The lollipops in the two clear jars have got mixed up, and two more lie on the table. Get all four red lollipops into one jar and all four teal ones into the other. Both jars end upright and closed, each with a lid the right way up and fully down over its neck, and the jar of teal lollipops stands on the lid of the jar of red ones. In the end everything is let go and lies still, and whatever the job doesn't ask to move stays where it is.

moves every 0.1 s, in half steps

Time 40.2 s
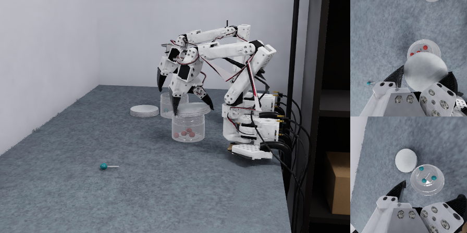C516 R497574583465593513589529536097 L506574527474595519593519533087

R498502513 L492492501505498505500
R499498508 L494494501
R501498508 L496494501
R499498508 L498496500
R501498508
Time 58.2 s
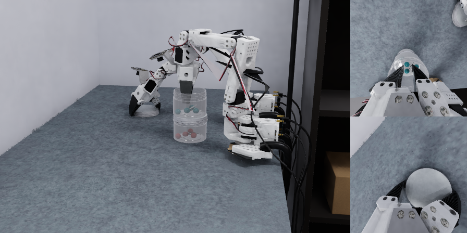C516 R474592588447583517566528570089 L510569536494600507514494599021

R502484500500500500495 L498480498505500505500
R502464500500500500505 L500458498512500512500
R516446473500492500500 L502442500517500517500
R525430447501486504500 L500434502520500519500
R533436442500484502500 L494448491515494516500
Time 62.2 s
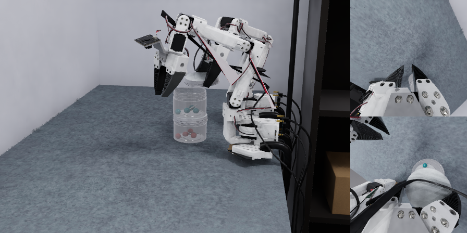C516 R518557529466588467471523593089 L495555501473596501439482577021

R503494495
R503494495
R503494495
R501496496
hold
hold
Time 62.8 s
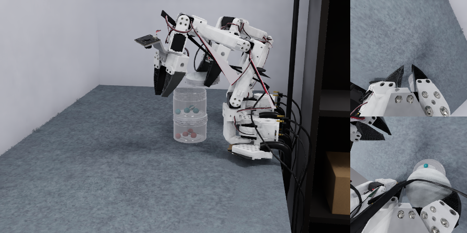C516 R519557528465587466470524592089 L495555501473596501439482577021

hold
R488502502507506495500
R476506504512512488500
R468510503516514485500
R464510502515514483500
R462510501517514481500
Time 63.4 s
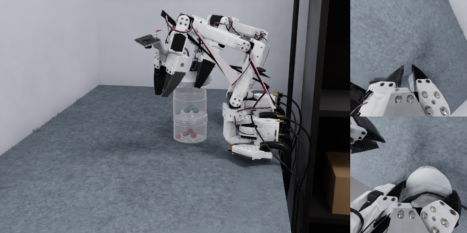C516 R512558527470592475479519596089 L495555501473596501439482577021

R462510501517516481500
R476516502512510486500
R489522504507504491500
R499518504503500495500
R505514503502498500500
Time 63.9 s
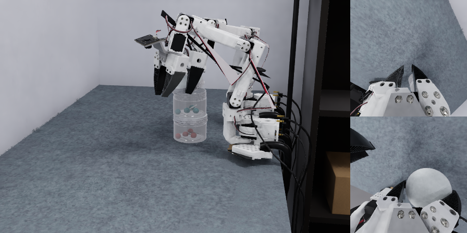C516 R509561527477596483484513598089 L495555501473596501439482577021

R509510505
R510504508
R508504509497500505500
R509506507493498509500
R509508507490498512500
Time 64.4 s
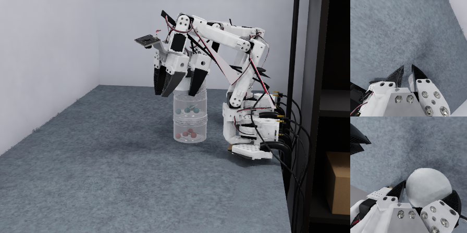C516 R511562529473594479483516597089 L495555501473596501439482577021

R507508507487498517500
R505508505483498519500
R505510503483498521500
R504512501487498517500
R502514502490498512500
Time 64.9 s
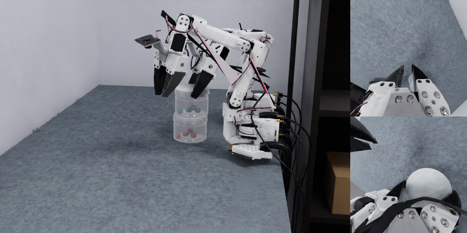C516 R511564529458584466478527594089 L495555501473596501439482577021

R502510502495500505500
R502504502
hold
R502504502
R500504502
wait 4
R500502500502500500514
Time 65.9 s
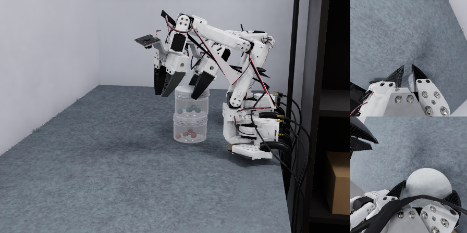C516 R511565529456582464478528593090 L495555501473596501439482577021

R500502500500500500509
R500500500500500500506
hold
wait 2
R502486498500498500500
R503476495502496498500
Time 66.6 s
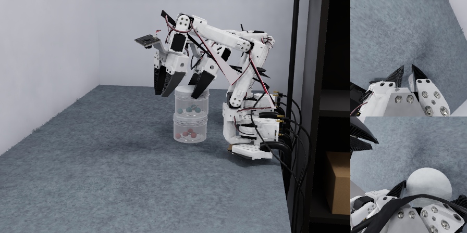C516 R512564529456583465478528593098 L495555501473596501439482577021

R498456511503498504500
R493442528505502507500
R488454549508508511500
R483472568510514512500
R486480569514514512500
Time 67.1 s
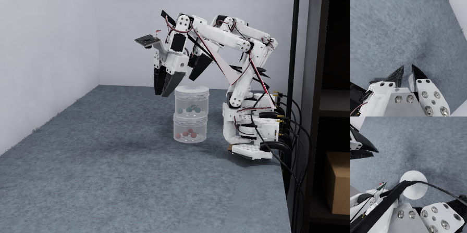C516 R510554539450583474480519596098 L495555501473596501439482577021

R488484569514516510500
R486486573515520507500
R489488565515518507500
R489496565515518506500
R488504569516520501500
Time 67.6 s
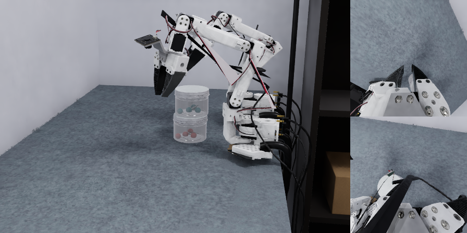C516 R507552557443582493494504600098 L495555501473596501439482577021

R489506565514520500500
R494504538508512499500
R495504531508508499500
R492506536510508498500
R492504536508508499500
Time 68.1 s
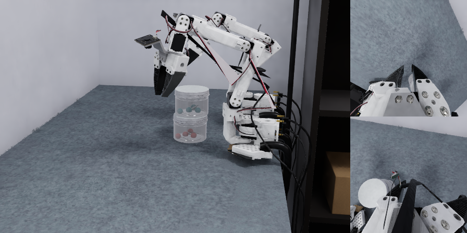C516 R505552567443582506503495600098 L495555501473596501439482577021

R495504529508506499500
R496504525506506499500
R497504519504506497500
R499504516
R499502518504504499500
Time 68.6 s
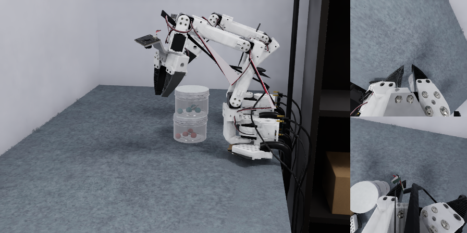C516 R504553571443582511506491599098 L495555501473596501439482577021

R499502518504504499500
R499504518504504499500
R498502514
R499502508
R499502504
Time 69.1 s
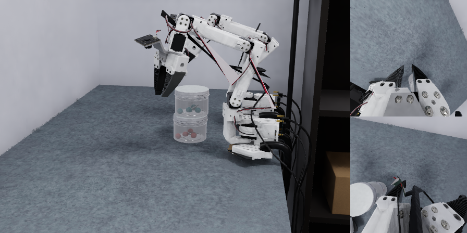C516 R504553574444582514508489599098 L495555501473596501439482577021

R501500504
R501500504
R501500506
R501502504
hold
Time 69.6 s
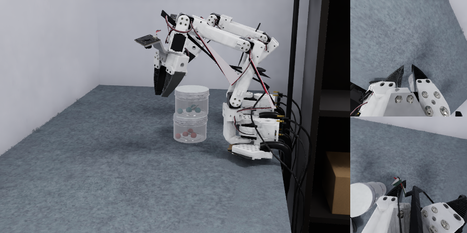C516 R504553574444581514508488599098 L495555501473596501439482577021

hold
hold
hold
hold
hold
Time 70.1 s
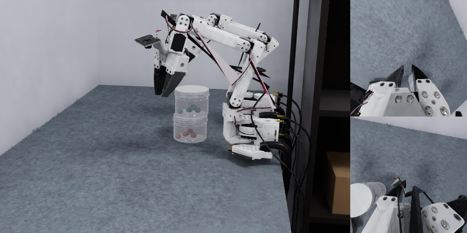C516 R504553574444581514509488599098 L495555501473596501439482577021

hold
hold
hold
hold
hold
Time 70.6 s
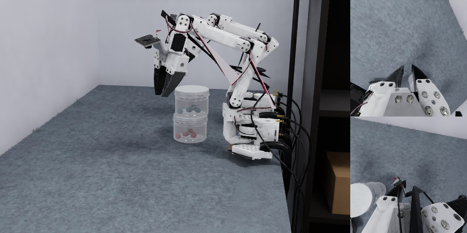C516 R504553574444581514509488599098 L495555501473596501439482577021

done
